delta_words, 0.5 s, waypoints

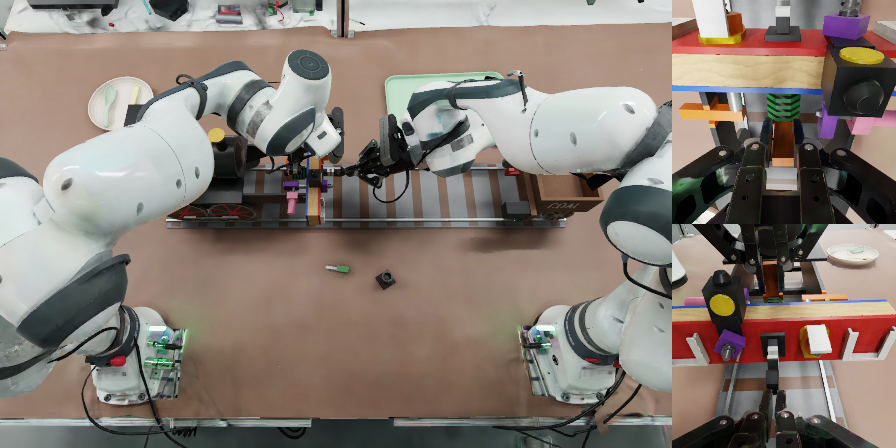R 30 899 482, -82 58 2, 1 -1 100, 4. L -113 854 476, -18 98 3, 1 3 -100, 17. Camera 1039, -1 94 35, 100 1 0

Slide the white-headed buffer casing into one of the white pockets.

R left 1 up 4 near 3 ccw 1 close 1 L right 1 tipaway 0 open 22
